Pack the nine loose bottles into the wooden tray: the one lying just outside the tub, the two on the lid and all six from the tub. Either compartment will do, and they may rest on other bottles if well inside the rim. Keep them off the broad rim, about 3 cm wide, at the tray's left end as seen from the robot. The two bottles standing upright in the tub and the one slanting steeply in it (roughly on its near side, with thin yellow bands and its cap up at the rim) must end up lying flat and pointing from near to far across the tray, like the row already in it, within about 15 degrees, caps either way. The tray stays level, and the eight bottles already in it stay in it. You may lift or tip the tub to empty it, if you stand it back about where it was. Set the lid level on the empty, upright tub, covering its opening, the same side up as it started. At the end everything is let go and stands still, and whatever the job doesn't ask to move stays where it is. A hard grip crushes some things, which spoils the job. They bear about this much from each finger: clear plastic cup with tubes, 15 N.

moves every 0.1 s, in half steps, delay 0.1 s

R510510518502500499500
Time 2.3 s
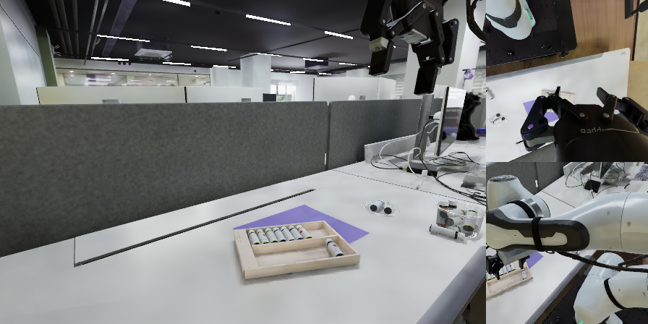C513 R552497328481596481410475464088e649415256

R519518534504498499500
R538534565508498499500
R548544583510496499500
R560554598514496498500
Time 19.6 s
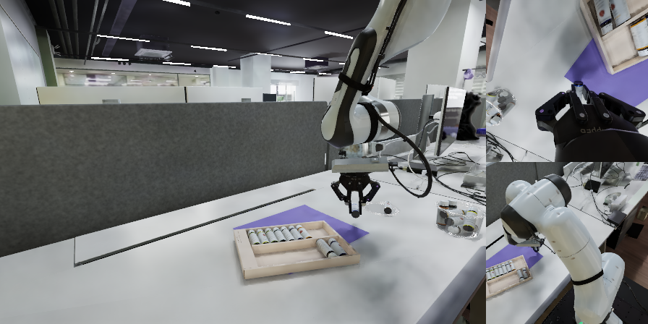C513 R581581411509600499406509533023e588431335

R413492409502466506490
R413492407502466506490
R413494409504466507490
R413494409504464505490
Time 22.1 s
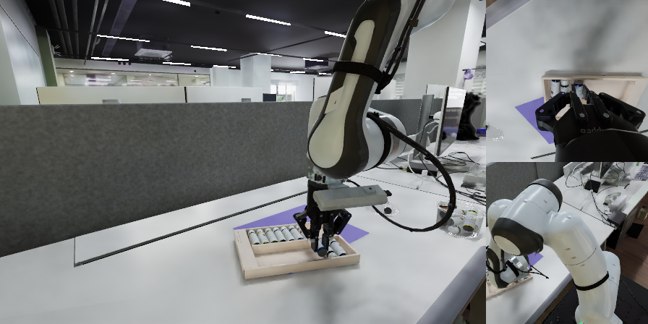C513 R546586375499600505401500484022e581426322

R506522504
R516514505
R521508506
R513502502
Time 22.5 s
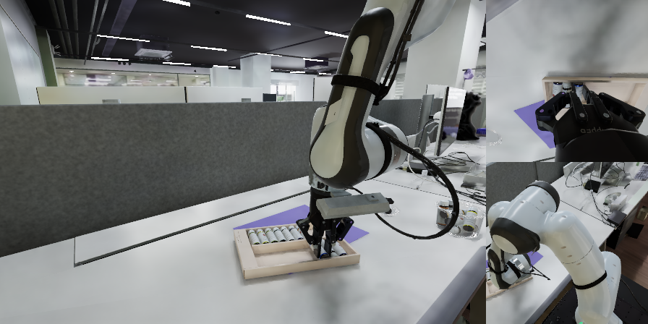C513 R548589376499600505401500484022e580428325

hold
R496500499
hold
hold
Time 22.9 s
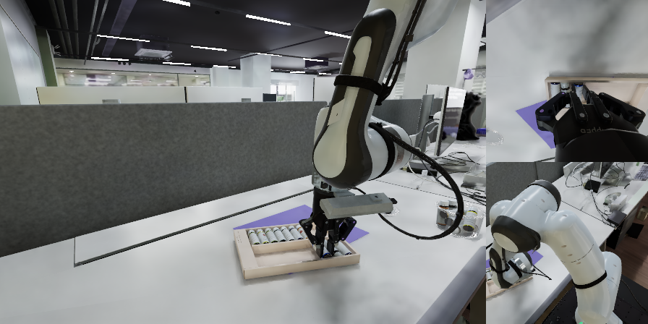C513 R549589376499600505401500484022e581428325

hold
hold
R498500501500500500514
R498498501500500500507
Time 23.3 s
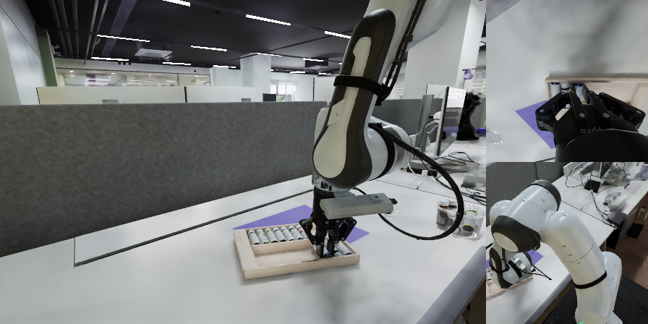C513 R549589376499600505401500484022e581428325

R500476500500500500507
R502454499
R532442521499508498500
R561450543499514498500
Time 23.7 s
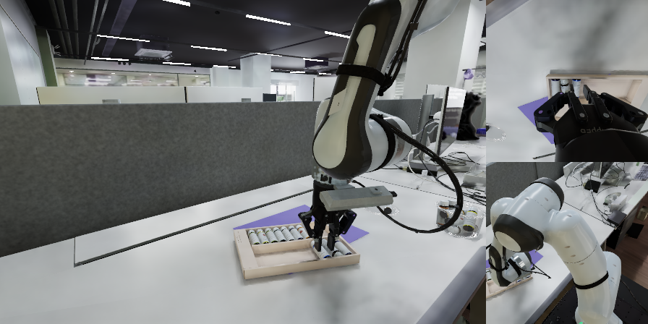C513 R550582377498600505401499486029e584425324

R591476573499520498500
R598490581497522499500
R600496585496522499500
R596496586496522499500
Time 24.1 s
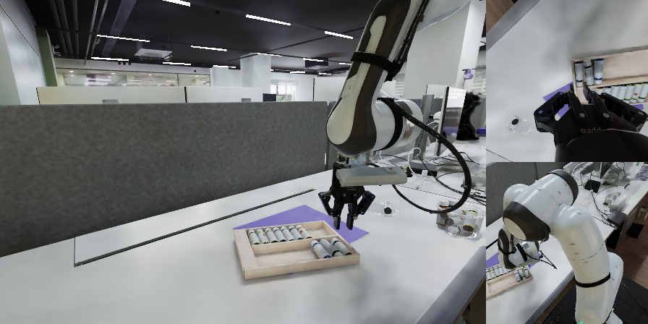C513 R567579391500600505400500500029e591422326

R593498585497524499500
R595498585497524499500
R595498585497522499500
R598496586496522499500
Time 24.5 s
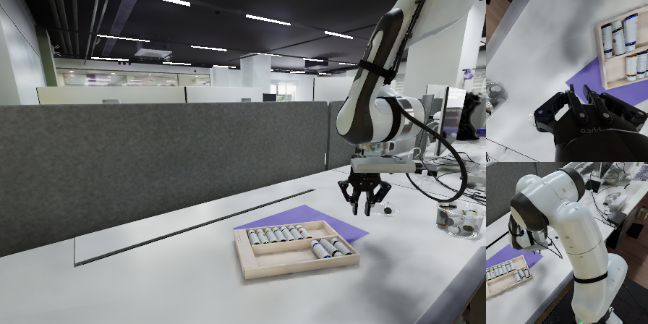C513 R590578412501600503402501520029e598426336

R596496586496524499500
R594498587496524501500
R594498587498524501500
R598498586497522499500
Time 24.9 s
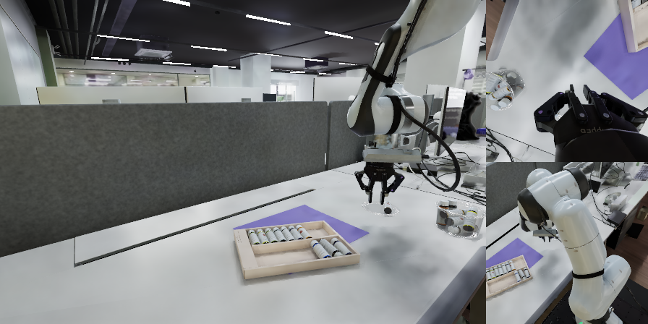C513 R611577430501600501407501538029e604432345

R589498580497520499500
R579500575496520499500
R555510551498514501500
R535520535497510499500
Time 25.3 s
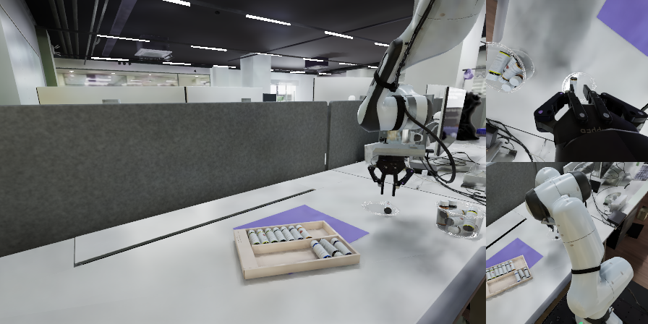C513 R628578444501600499413502550029e608439353

R510516511
R502504506
R500494500
R501494497
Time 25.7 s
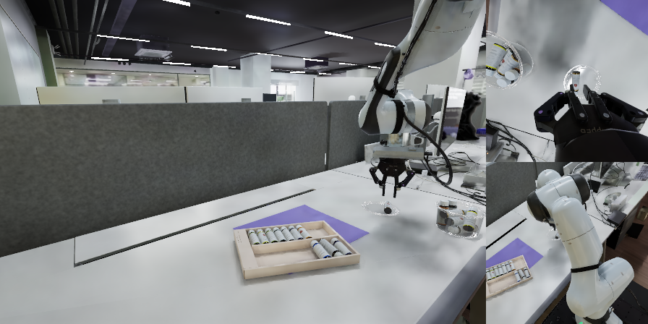C513 R629580446502600499414502551029e609442355

hold
hold
hold
hold
hold
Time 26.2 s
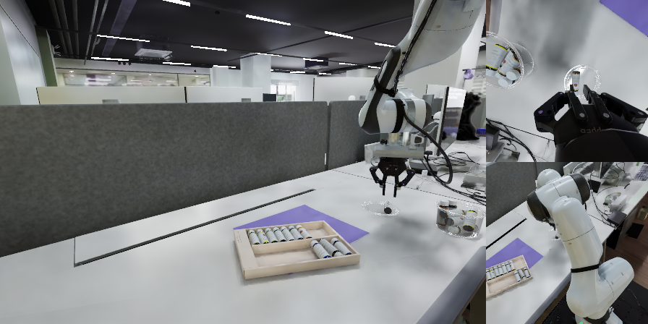C513 R629580446502600499414502552029e609442355

hold
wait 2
R501520502495500497512
R499542504492500494512
R501558508492500494509
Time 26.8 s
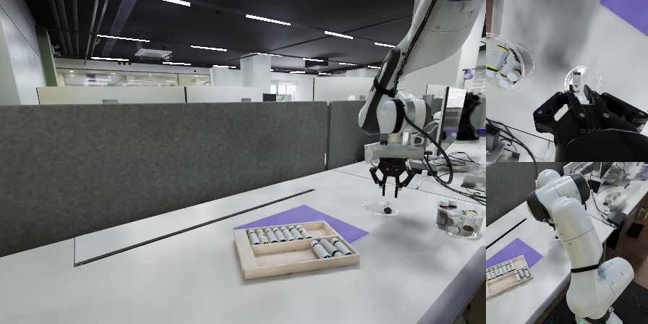C513 R629583445504600495414506552041e609445357

R502556508
R505536503
R501524504
R497512503
